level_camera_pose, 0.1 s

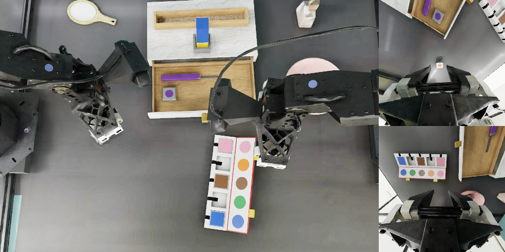R 125 676 146, -4 100 -5, 13 5 99, 41. L -199 693 197, 2 100 1, 51 -1 -86, 49. Camera 804, -3 97 24, 100 4 0
R531669286496600495513505599041 L450673299502600501551499414049

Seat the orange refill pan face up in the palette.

R531669286497600495513505599042 L446675297500600501554501416050
